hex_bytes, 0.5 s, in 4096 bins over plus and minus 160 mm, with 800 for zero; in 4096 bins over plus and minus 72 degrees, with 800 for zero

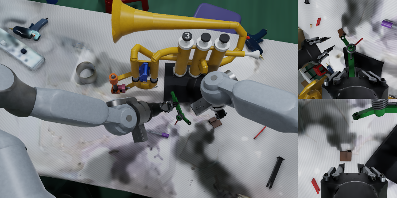R 265 957 376, 21 97 12, -47 -1 88, 34. L 99 891 388, 63 64 43, -75 65 13, 16. Camera 1046, 0 91 42, 100 0 0

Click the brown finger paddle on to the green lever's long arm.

8657E99C080681580EA7C800800800800800800FFF
